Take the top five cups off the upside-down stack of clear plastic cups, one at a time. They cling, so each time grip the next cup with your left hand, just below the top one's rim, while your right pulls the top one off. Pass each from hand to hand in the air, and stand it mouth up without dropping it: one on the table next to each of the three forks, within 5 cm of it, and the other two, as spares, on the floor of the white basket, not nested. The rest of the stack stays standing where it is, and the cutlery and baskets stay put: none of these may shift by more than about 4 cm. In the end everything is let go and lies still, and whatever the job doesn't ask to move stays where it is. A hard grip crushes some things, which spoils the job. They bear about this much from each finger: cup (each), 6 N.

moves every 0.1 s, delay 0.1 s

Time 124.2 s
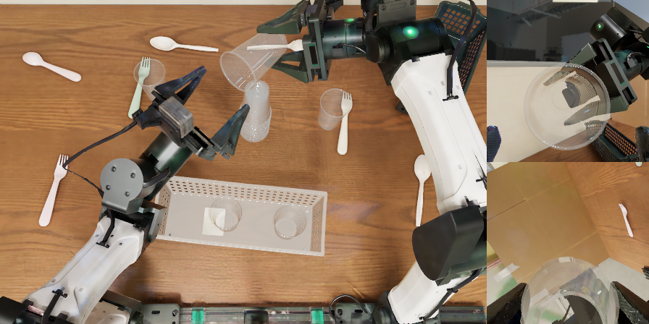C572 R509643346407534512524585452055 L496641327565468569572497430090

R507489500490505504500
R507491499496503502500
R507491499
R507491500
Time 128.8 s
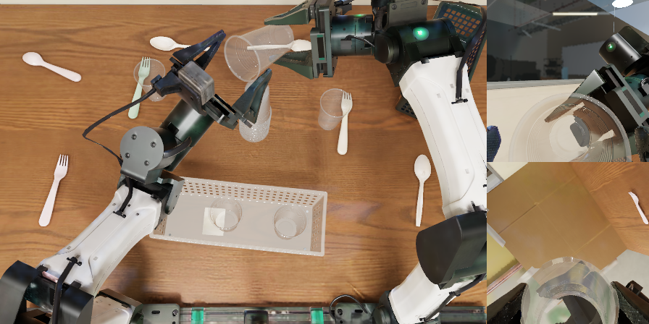C572 R511640346406531513518579442055 L504631336563462567572498431090

L500500499500500501481
L500499499500500500491
hold
L499498499
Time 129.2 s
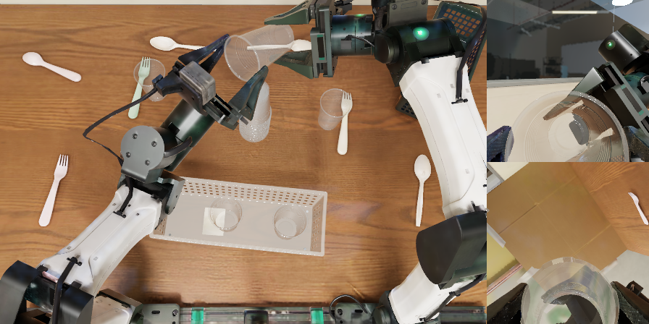C572 R511640346406531514518579442055 L504632336564462567572498430073

hold
L499498499
hold
L499498499
L499498499
L499498499
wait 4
R500500500500500500538
R500500500500500500538
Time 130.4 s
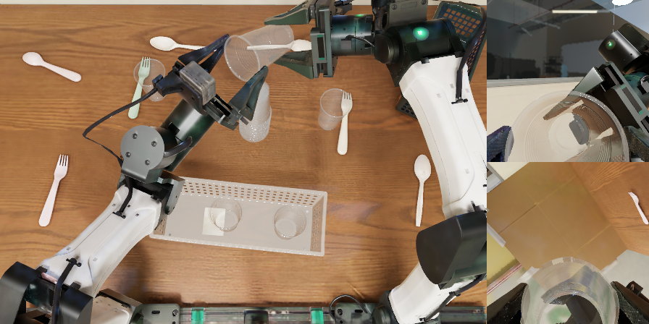C572 R511640346406531514518579442064 L504632336564462567572498431073

R500500500500500500518
L501502501
L501503501
L501503501
R508497499 L488505494497499502500
R516495498 L475509487494497503500
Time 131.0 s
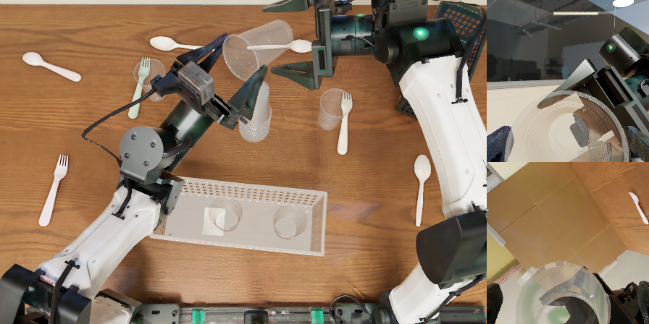C572 R511640346406531513518579441091 L504631336563462568572497431073

R520491498 L468510481493497503500
R520484498504499501500 L465517483491496504500
R519481497506498502500 L467529488487496505500
R519483498506498502500 L468535490485496506500
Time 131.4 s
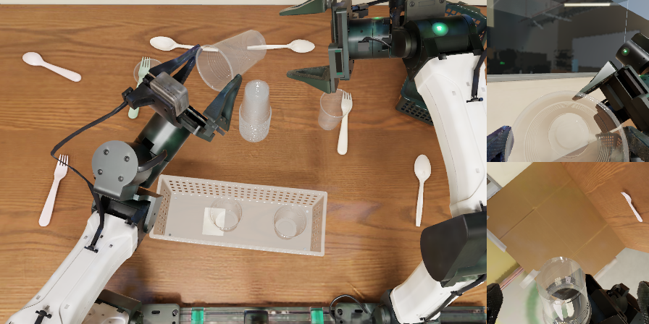C572 R518640345407533514518576437091 L493631331559469574577495436073

R520485499505498502500 L468536490485496505500
R520485499505497502500 L468535490486496505500
R519488501505497502500 L469535490486496505500
R511494504506497501500 L470536491485496505500
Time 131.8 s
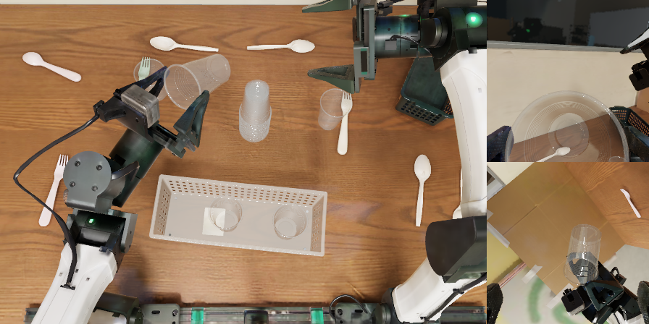C572 R525636342407533514517576438091 L481640328554485583583490445073

R504497506506498501500 L470537490485496506500
R499498505504498501500 L471536490486497506500
R499498504 L471536490487497506500
R499498504 L471537490487497506500
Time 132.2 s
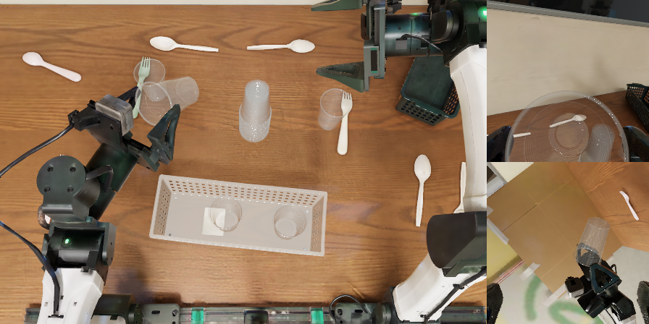C572 R528635343406532514518579441091 L469648326546501589588486454073

R499498504 L472537490487498506500
R499499503500499502480 L472537490486498506500
R499500502499499501480 L472536490486498507500
R499500501499500501490 L473530491488498507500
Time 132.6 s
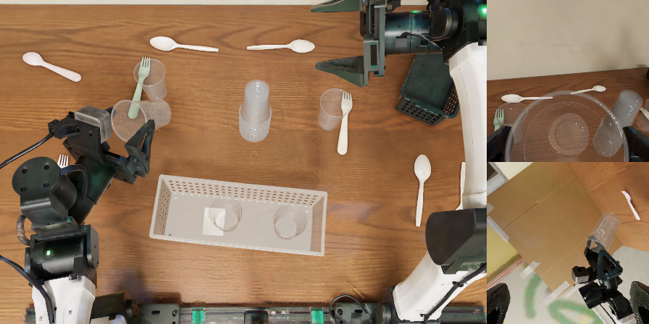C572 R527635343406531514518579442077 L457660323538519590592483465073

L473524492491498507500
L471521493491498507500
L471520493491498507500
L471520494491499507500
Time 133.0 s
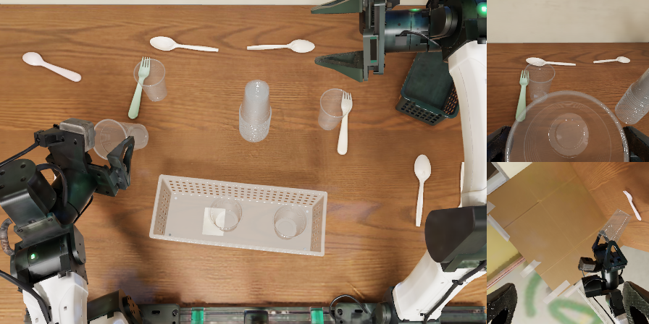C572 R527634344406531514518580443072 L447670319530535589595484475073

L470521494490499507500
L471521495490498507500
L470521495490498508500
R500498499 L468521494490497508500
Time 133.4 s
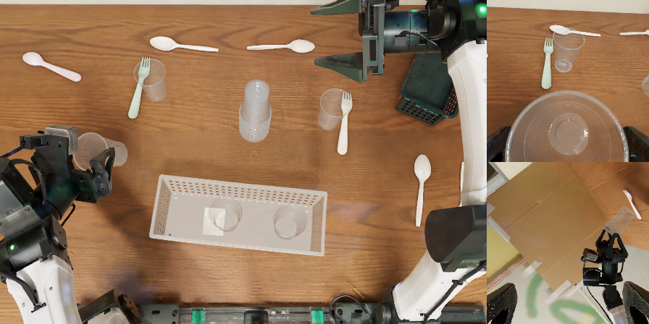C572 R527635344406531513517579441072 L436679317523550584597485483073

R500498499 L465523494489496508500
R500497499 L464525494488495508500
R500498499 L464525494488495508500
R500498499 L466524494489495507500
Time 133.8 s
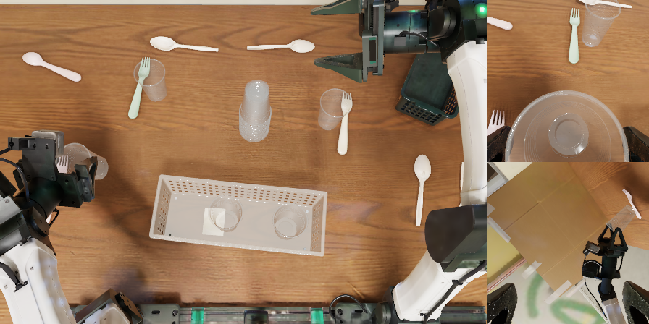C572 R527635344406531513517579441072 L426687315514562577599490490073

R500498499 L475517495492497506500
R500498499 L479514495493497505500
R500498499 L481512495493497504500
R500498499 L481513495493497502500
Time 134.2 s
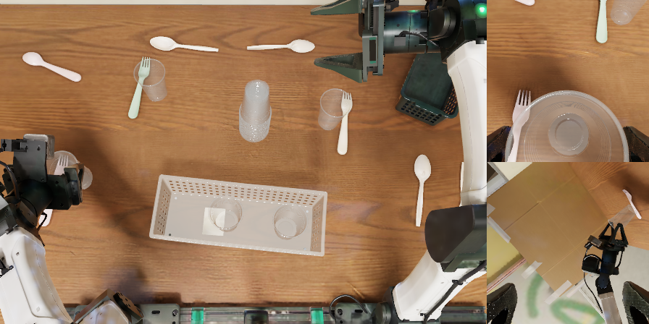C572 R527635344406531513517579441072 L417693313506570571600496496073

R500498499 L483512496494497502500
L486510497495498501500
L488508497496498501500
L489507498496498501500
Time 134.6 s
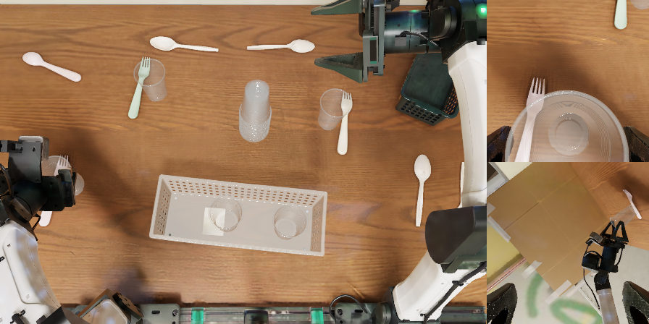C572 R527635344406531514517579441072 L414696312503574567600498498073

L490507497496498500500
L490507498497498500500
L490507498497498500500
L493506498
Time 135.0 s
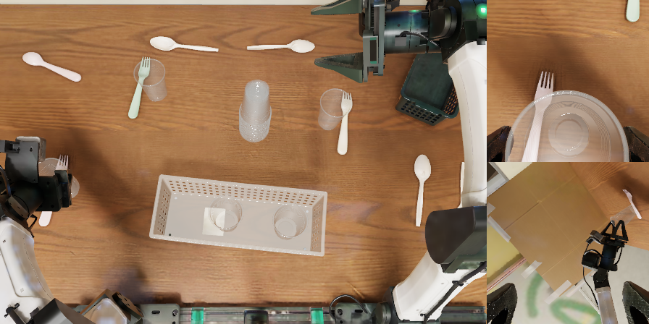C572 R527635344406531514517579441072 L411698312500576565600499500073

L495503499
L496502500
L496501500
L497501500
